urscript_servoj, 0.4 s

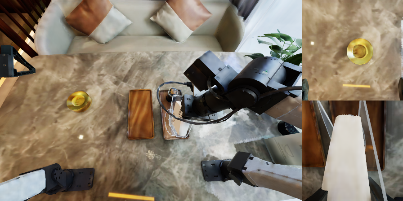R joints 40 75 65 -67 -5 46, 188 -135 148, 11 20 -97, -9 -97 -21, 34. L joints 13 78 98 -84 6 10, 279 352 291, 44 -2 -90, 0 -100 2, 98. Camera 53 5 544, 44 -5 -90, -5 -100 3
servoj([0.6910, 1.3149, 1.1347, -1.1755, -0.0895, 0.7984]) # right
rq_move(167) # right
servoj([0.2194, 1.3686, 1.7023, -1.4653, 0.1106, 0.1812]) # left
rq_move(0) # left

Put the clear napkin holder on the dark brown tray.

servoj([0.6916, 1.3386, 1.0829, -1.0908, -0.0396, 0.7970]) # right
rq_move(255) # right
